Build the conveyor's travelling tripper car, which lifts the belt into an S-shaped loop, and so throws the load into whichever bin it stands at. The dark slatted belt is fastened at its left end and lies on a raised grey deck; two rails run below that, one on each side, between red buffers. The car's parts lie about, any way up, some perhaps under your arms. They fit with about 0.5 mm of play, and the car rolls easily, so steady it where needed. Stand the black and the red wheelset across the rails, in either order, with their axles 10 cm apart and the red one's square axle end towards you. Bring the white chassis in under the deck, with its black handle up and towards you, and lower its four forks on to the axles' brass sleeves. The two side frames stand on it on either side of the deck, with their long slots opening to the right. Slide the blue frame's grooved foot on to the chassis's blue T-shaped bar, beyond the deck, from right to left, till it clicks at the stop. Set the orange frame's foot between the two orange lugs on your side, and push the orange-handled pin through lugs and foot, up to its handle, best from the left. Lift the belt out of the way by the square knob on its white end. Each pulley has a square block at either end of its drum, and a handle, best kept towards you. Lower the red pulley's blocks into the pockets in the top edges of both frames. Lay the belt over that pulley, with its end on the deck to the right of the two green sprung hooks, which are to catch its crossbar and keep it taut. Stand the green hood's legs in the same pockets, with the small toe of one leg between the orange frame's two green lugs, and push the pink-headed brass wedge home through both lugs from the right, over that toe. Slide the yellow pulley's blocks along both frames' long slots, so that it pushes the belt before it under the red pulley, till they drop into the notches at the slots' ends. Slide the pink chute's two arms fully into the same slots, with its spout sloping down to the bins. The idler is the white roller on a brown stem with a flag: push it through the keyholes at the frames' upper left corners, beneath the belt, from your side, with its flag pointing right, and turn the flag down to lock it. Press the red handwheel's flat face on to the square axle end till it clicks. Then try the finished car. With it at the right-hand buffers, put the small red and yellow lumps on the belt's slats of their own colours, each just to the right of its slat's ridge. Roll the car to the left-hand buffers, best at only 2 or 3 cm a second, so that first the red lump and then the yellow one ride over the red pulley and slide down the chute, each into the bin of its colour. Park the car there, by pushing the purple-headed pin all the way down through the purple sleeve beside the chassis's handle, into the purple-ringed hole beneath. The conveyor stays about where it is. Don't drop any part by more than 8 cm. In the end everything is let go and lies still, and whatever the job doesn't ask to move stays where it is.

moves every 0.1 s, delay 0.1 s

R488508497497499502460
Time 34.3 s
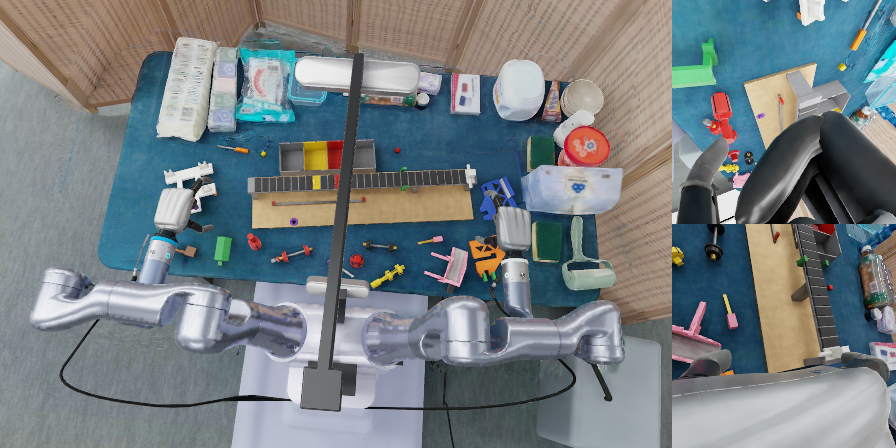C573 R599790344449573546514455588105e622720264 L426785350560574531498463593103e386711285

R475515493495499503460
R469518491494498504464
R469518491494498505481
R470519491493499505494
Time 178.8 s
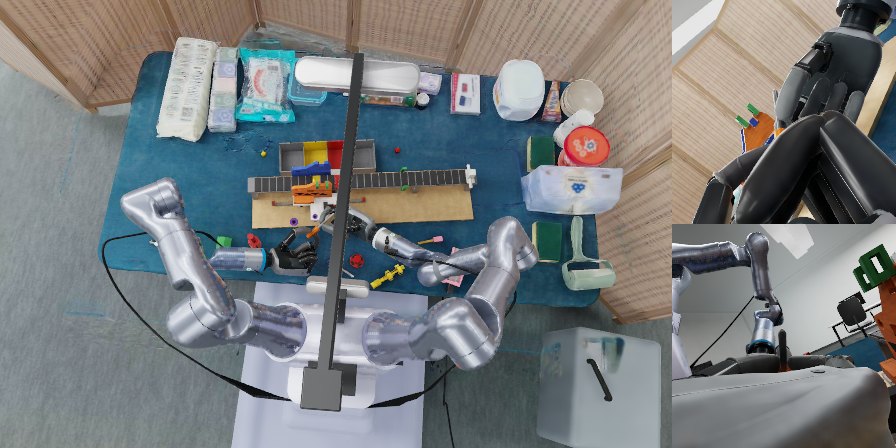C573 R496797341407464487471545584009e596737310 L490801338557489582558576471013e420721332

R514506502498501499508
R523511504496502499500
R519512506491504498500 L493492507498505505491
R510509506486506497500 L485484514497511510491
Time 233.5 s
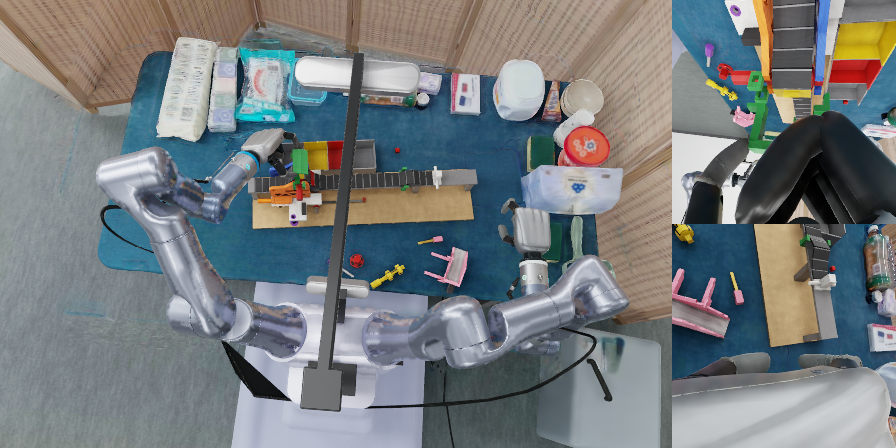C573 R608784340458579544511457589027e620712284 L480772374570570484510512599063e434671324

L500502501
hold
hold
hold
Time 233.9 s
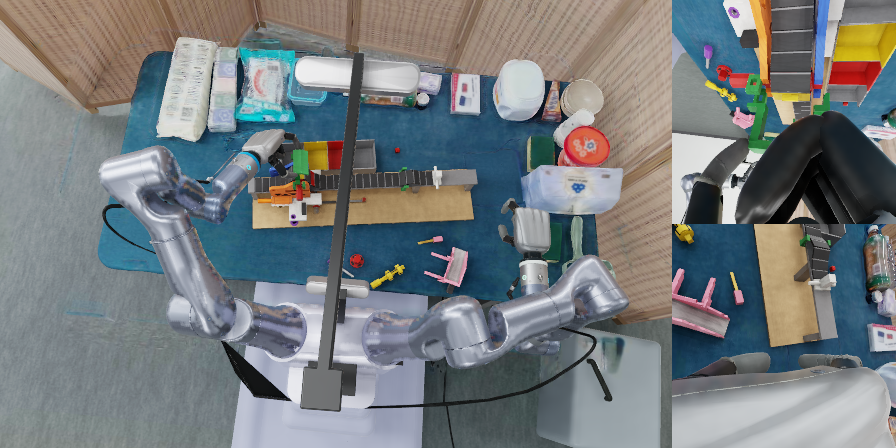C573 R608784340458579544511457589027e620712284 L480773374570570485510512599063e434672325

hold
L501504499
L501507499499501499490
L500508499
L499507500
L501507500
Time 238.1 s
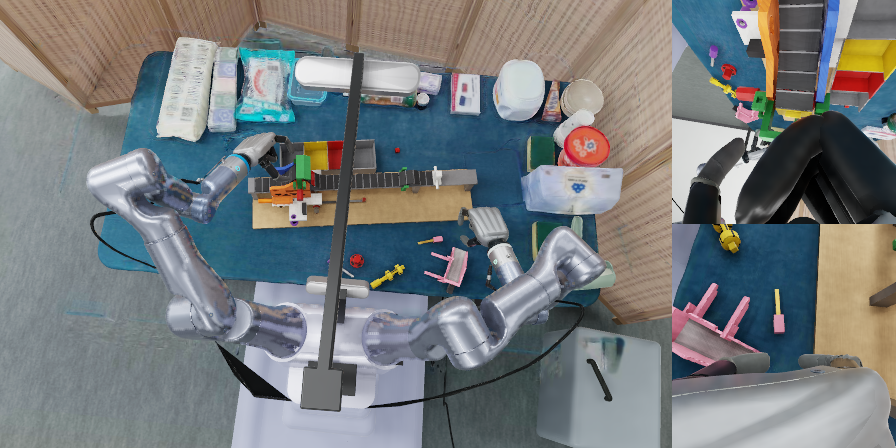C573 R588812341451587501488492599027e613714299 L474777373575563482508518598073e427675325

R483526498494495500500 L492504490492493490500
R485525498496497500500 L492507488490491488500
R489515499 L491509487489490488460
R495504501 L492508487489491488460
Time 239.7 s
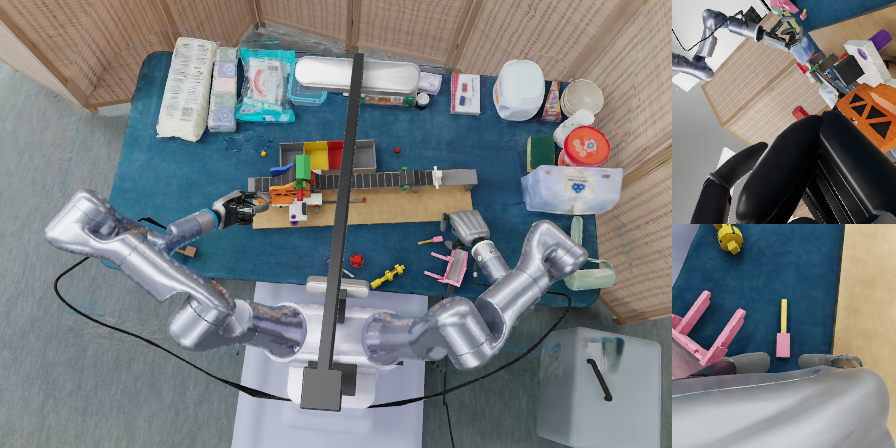C573 R581822340451586490482500598028e609719304 L462789352598492516496576564025e400695314

L492509487489491488500
L491509486489491488500
L491509486490491488500
L491509486490490488500
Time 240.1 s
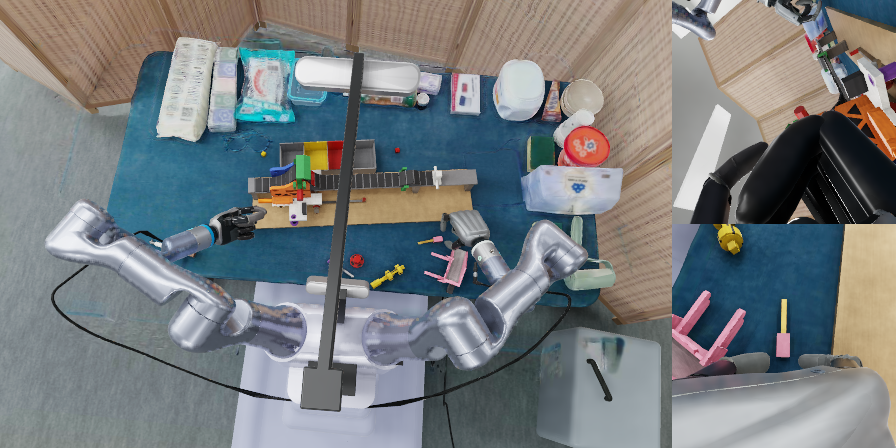C573 R581822340451586490482500598028e609719304 L458793346591477534504587549025e397702312

L492508487490491488500
L493507489491493490500
L495506491494495493500
L496504492495496494500
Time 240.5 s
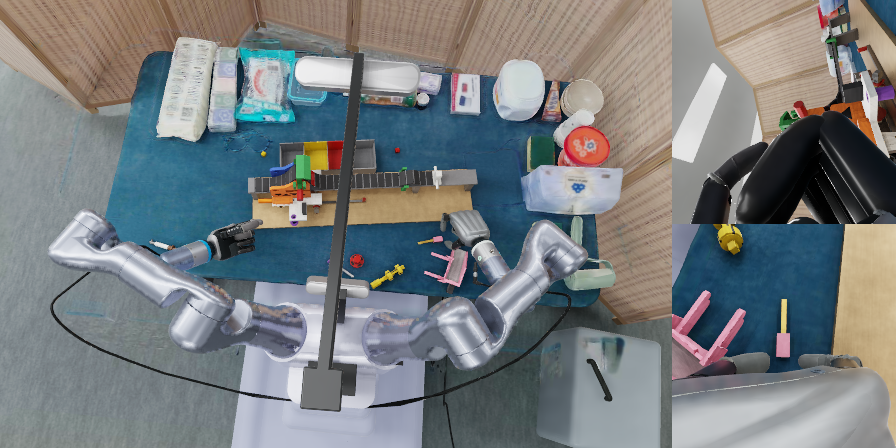C573 R581822340451586490482500598028e609719304 L455796341583470547512592538025e395708310

L496503494496496495500
L496503495497497496500
L497503495497497495500
L497503495496497495500
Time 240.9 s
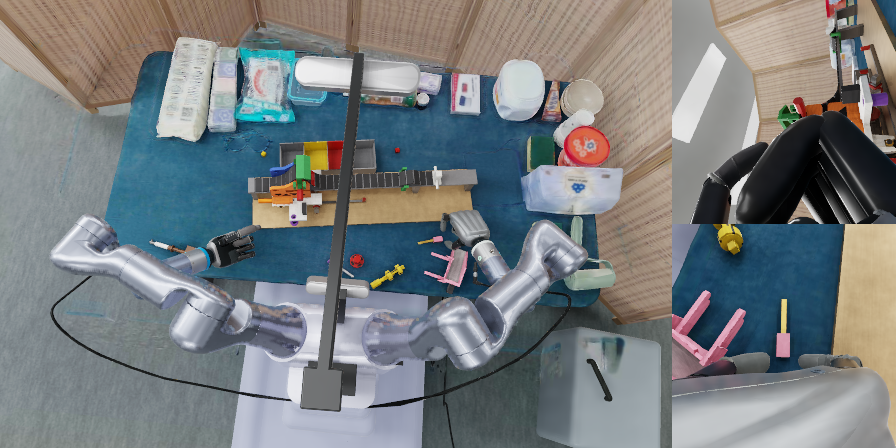C573 R581822340451586490482500598028e609719304 L454797339578467553516593534025e394711309

L497503495497497496500
L498501497
hold
hold
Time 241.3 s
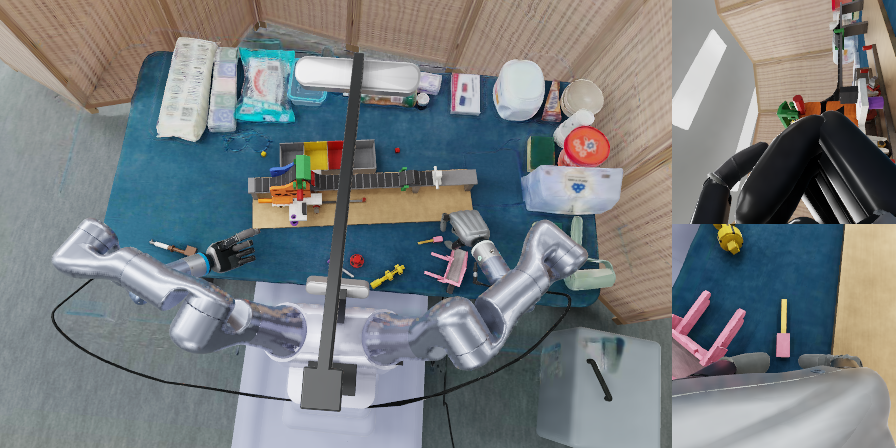C573 R581822340451586490482500598028e609720304 L453798337575466556519593531025e394713308

hold
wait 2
R498505499
R496509499
R496508498
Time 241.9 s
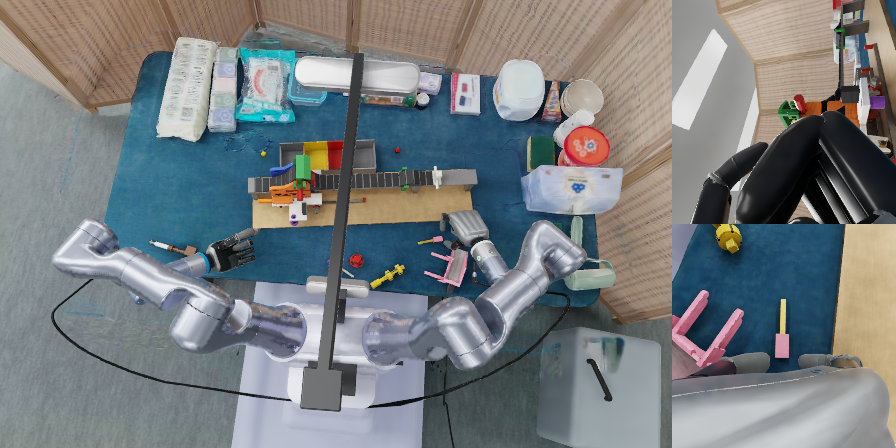C573 R580824340451587490481500598028e609721304 L453798337575466556519593531025e394713308

R497506498
R497506498
R497507498
R498507499
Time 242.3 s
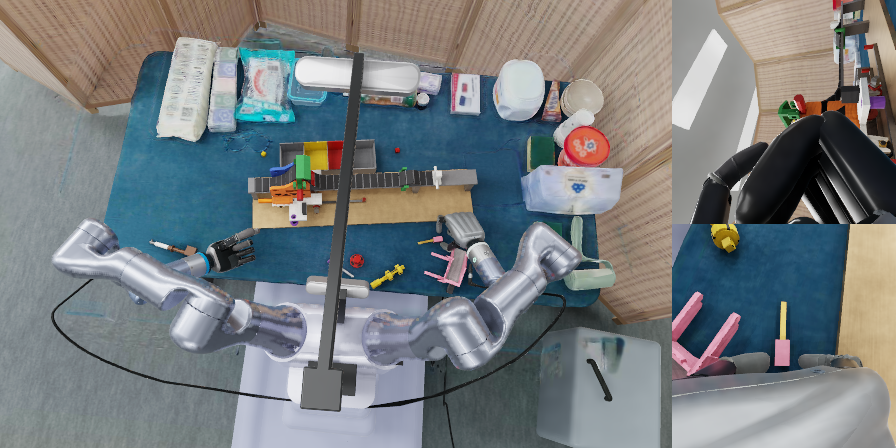C573 R579826340451587490481500598028e608723304 L453798337575466556519593531025e394713308

R498505499500501500486
R499504498500501500486
R499502498500500500476
R500501499500500500484
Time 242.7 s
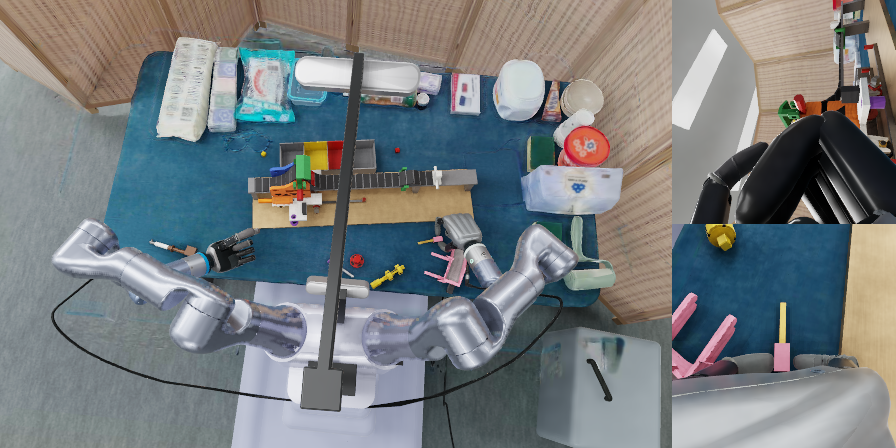C573 R578828340451587491482500598016e608725303 L453798337575466556519593531025e394714308

R501500499500500500490
R501500499500500500490
R501500499500500500490
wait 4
R498489500 L515503499
R496478500499501500490 L530506498
R496478502 L532504497
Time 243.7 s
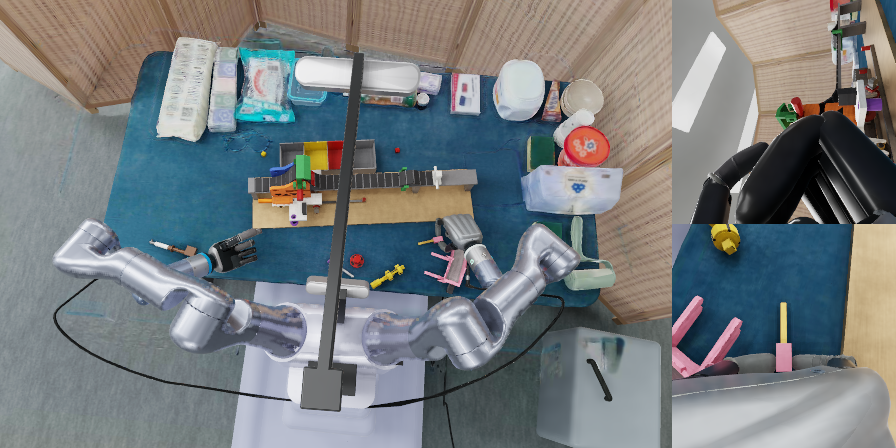C573 R578825339451587490482501598013e608723304 L456799337576466556518593532025e394715308

R484483501495504502490 L529503498
R472485500491507503490 L530505498
R465484501491507505490 L532504497
R467486500490507505490 L532504498
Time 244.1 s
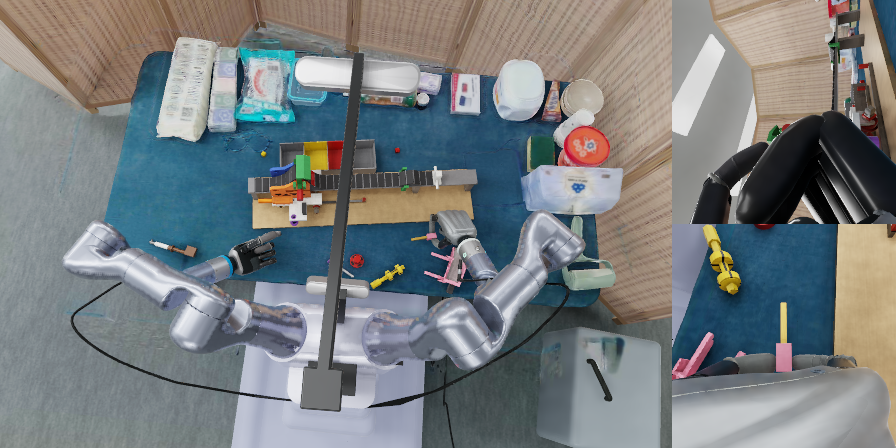C573 R568817339447583486490510599013e605714309 L470802336576466556518593532025e395721309

R466487499489507504490 L532503499
R466488499490507504490 L531502499
R466488499490507504490 L525498503
R465488499490507504490 L519495507
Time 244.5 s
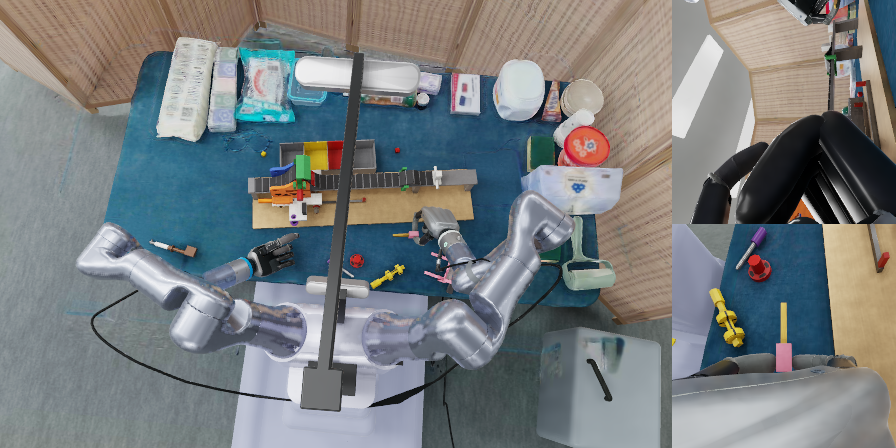C573 R557813339441579481499522597013e599708316 L480803336575466556518593531025e397726310

R466488499491506504490 L516494509
R466489498490507504490 L510496505
R465488499489507504490 L505497501
R466488499490506505490e476480508 L502499499
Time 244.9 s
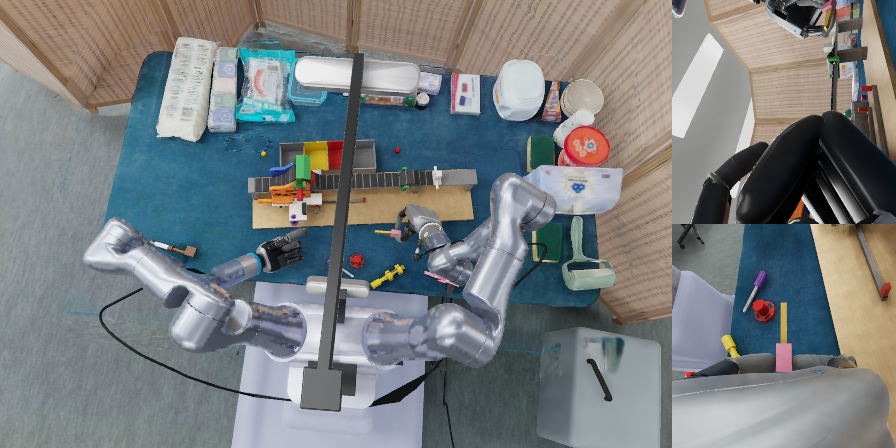C573 R543808338434571476509538592013e587699322 L484802338575466557519593531025e399727313

R467489499490507505490e477480505 L502499500
R465489498489508504490
R467489499490506504490
R468490499489506504490
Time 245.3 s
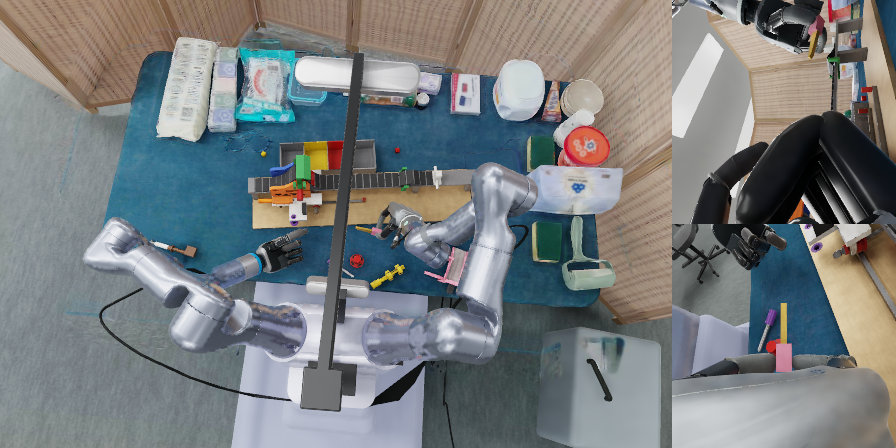C573 R531805338428565474515550585013e577692324 L484802338575466557519593531025e399727313

R466490499488507504490
R470490499491505505490
R470492498489506505490
R467492498485508504490
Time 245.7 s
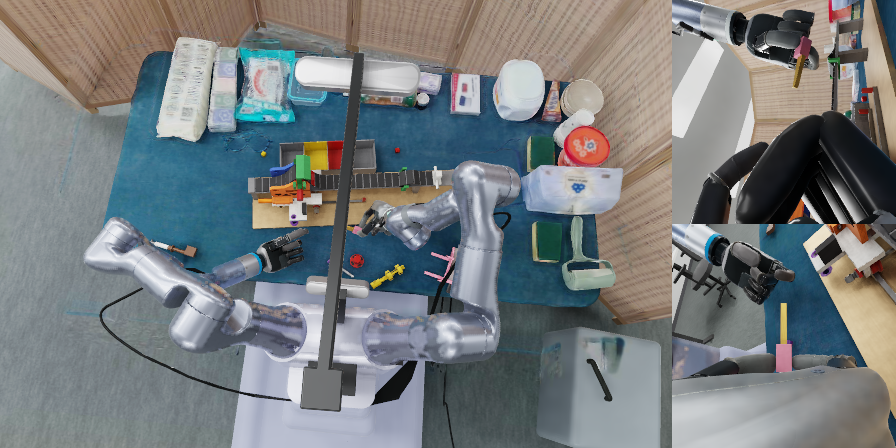C573 R520802337423557471519563575013e567684324 L485801338575466556519593531025e400727313

R473493500490505504490
R480496500491506504490
R488500499492504502490
R477496502490507505490
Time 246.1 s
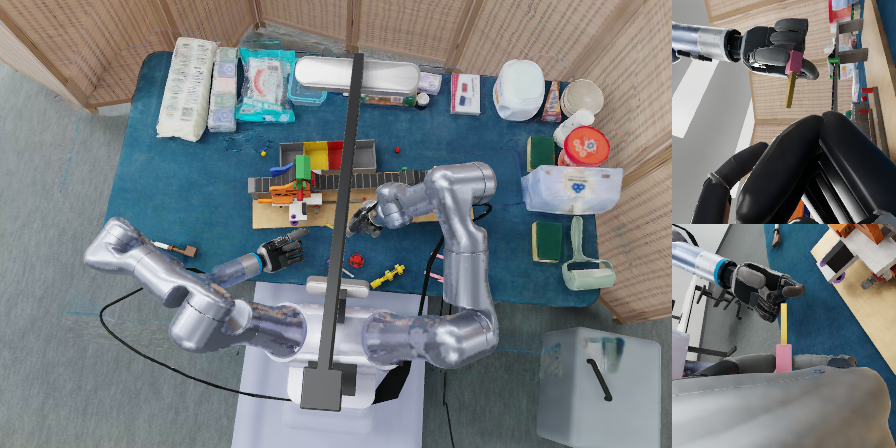C573 R512800337419550468521575563013e557679322 L485801338575466556519593531025e400727313

R484498500492504503490
R482498500489507504490
R484501499488504503490
R483500500488507503490
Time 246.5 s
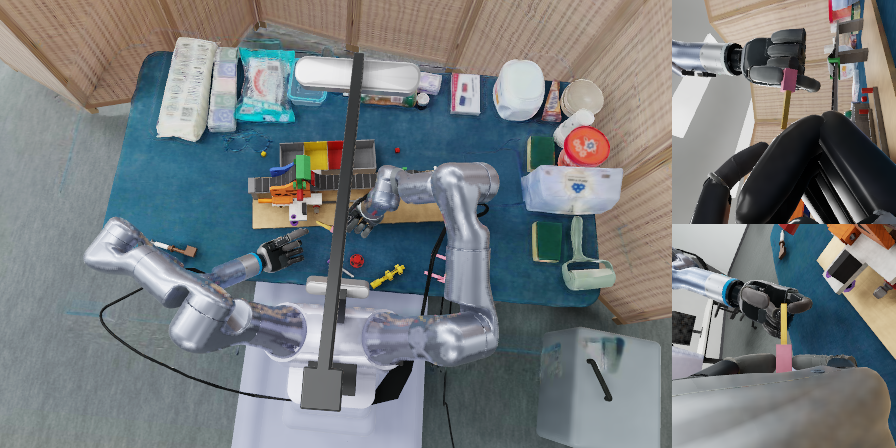C573 R504799338415541466520584550013e560685325 L485801338575466556519593531025e400727313

R489500498493503502490
R491500498494502502490
R491500499494502502490
R491500499494502502490
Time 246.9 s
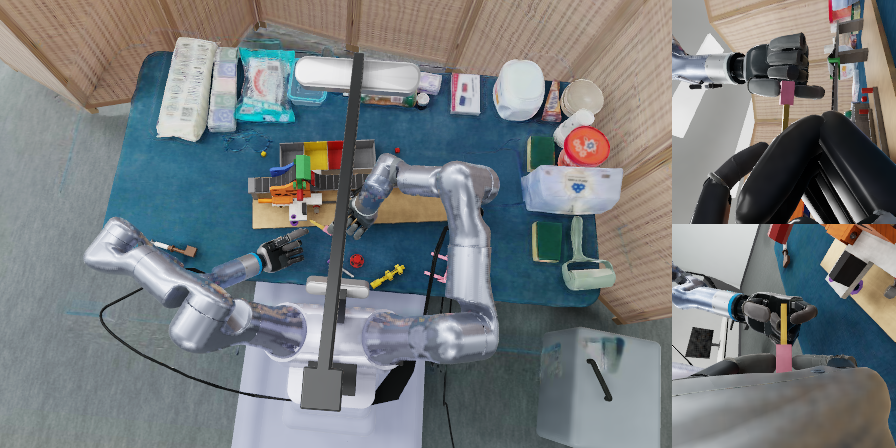C573 R501800338413535466520589540013e562692327 L485801338575466556519593531025e400727313

R491500498494502501490
R491500499494502501490
R491500499494502502490
R494500499496501501490
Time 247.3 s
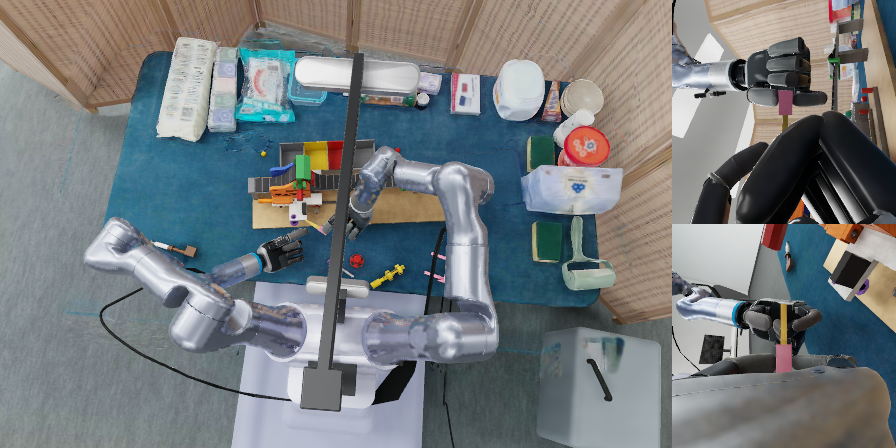C573 R498800338411531466520592533013e562696328 L485801338575466556519593531025e400727313

R496500498
R497499499
R498499499
R498499499
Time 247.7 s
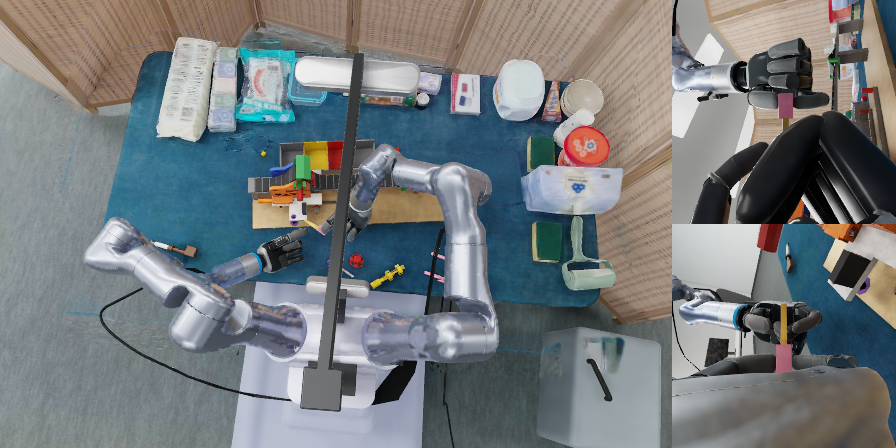C573 R497800337411531466520593531013e562698329 L485801338575466556519593531025e400727313

R498499499
R498499499
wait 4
L504498503
L508497506
L508496505
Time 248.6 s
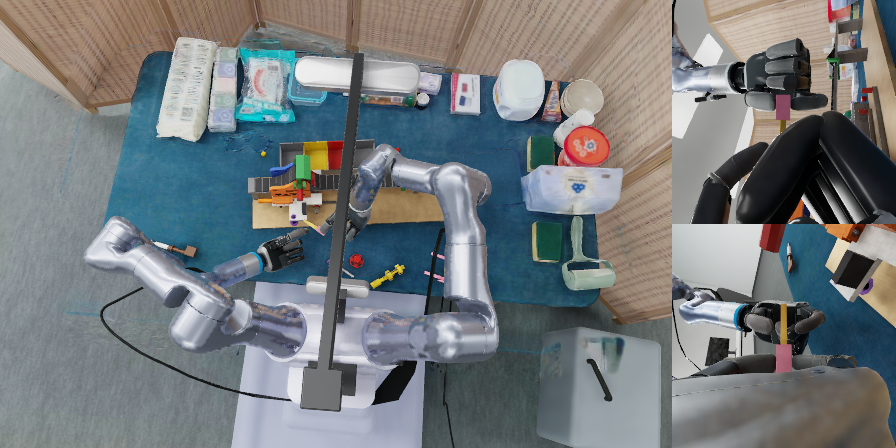C573 R497800337411530465520593531013e562698329 L485801339575466556519593531025e400727313

L507497503
L506498504
L506497504500499499500
L506497504
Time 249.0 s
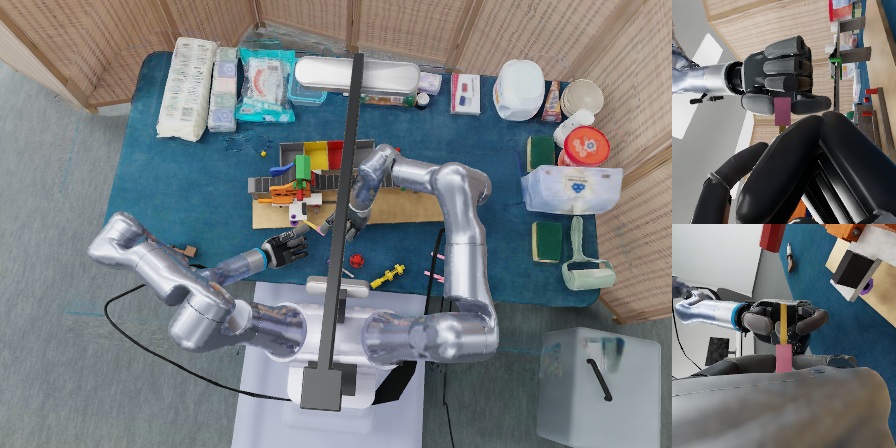C573 R497800337411530465520593531013e562698329 L488800341575466557519593531025e402727315

L505498502
L504498503500500500486
L503498503500500500486
L503498502500500499486
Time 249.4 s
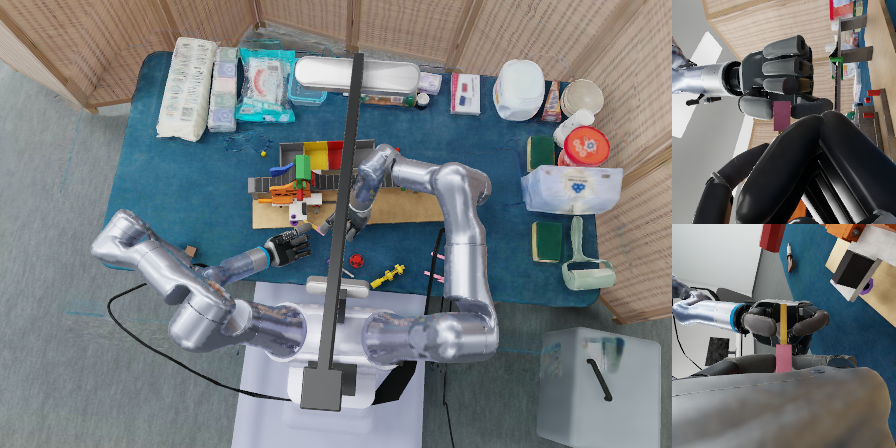C573 R497800337411530465520593531013e562698329 L490800342575466557519593531014e403727317

L501500500500500500491
hold
hold
hold
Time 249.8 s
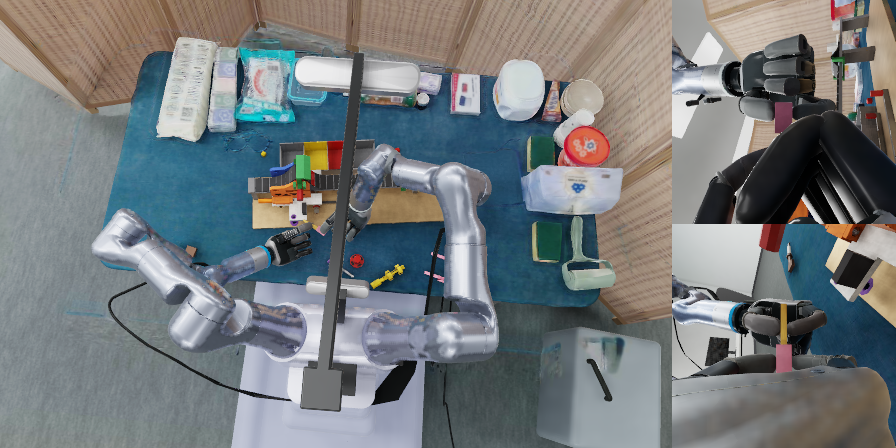C573 R497800337411530465520593531013e562698329 L490799342575465557519593531005e403727317

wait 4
R500500500500501501514
R500500500500501501510
R500500500500500500507
hold
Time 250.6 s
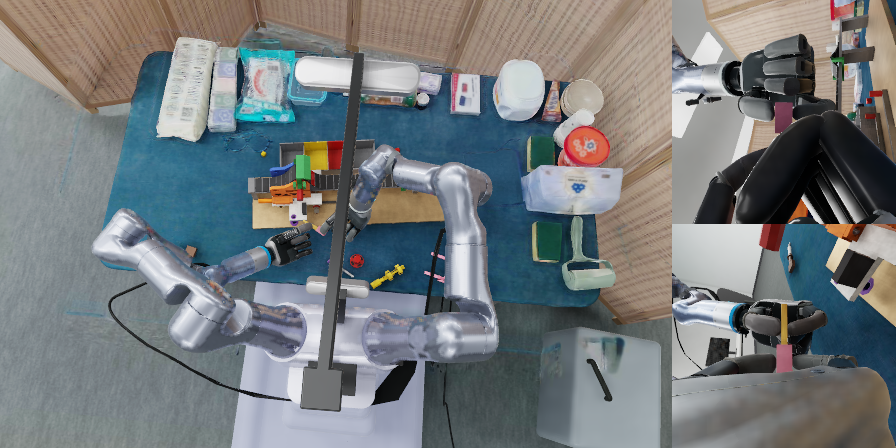C573 R497800337411530465519593531015e562698329 L490799342575466557519593531005e403727317

hold
hold
R501500501500500500514
R503499501500500500514
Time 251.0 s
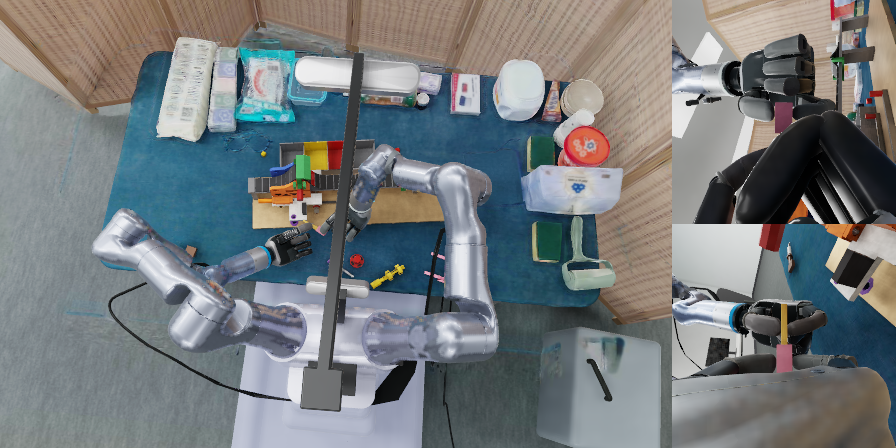C573 R497800337411530465519593531019e563698329 L490799342575466557519593531005e403727317

R513496505500501500508
R523493509
R521487508505505498500 L488492504500497492499
R515481505510510497500 L477484508499494485499
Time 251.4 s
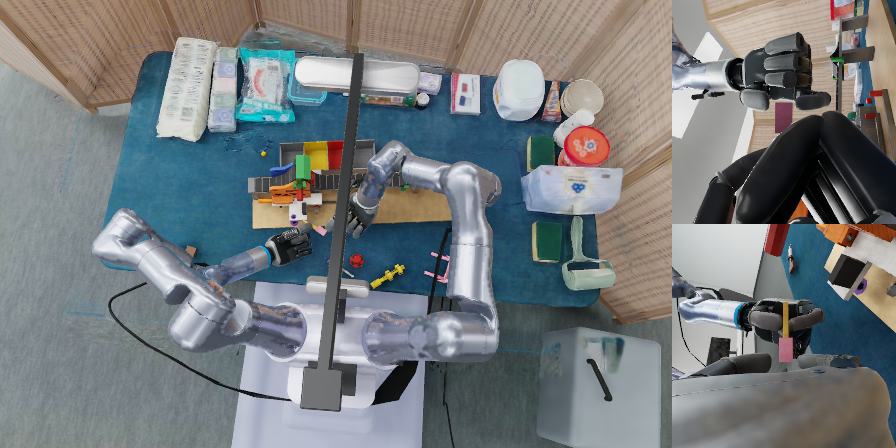C573 R502797339410530468520593532024e566695327 L490798342573463558522593531005e402727316

R510478502512509497500 L471484509501493485499
R510478502513510497500 L474482509502492485499
R508478502513510497500 L489482507505490487499
R508478501513509497500 L503483504507488488499
